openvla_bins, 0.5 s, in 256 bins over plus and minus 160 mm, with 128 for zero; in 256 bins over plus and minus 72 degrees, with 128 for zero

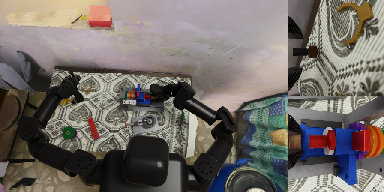R 62 16 1241, -51 25 82, 5 -95 32, 26. L -492 -118 1271, -29 -27 92, -89 43 -15, 54. Camera 1243, 1 -32 -95

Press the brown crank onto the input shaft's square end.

150 117 106 127 128 130 120 118 119 162 129 128 126 135
